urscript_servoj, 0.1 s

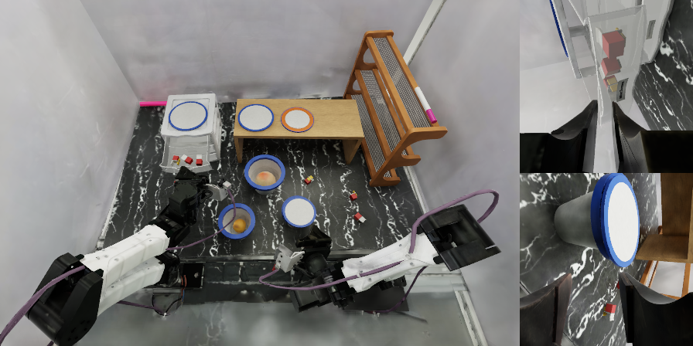R joints 109 76 28 -38 66 19, 100 -123 90, 86 30 -41, 48 -25 84, 49. L joints -30 56 12 24 -31 79, 296 264 147, 96 4 -29, -29 -1 -96, 11. Camera -122 11 846, 51 2 -86, 0 -100 -2
servoj([1.8943, 1.3209, 0.4856, -0.6578, 1.1597, 0.3297]) # right
rq_move(116) # right
servoj([-0.5252, 0.9751, 0.2049, 0.4273, -0.5373, 1.3803]) # left
rq_move(225) # left

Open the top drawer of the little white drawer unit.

servoj([1.7314, 1.1467, 0.5545, -0.7547, 0.8619, 0.6147]) # right
rq_move(114) # right
servoj([-0.6284, 0.8020, 0.1807, 0.1879, -0.6212, 1.2944]) # left
rq_move(255) # left
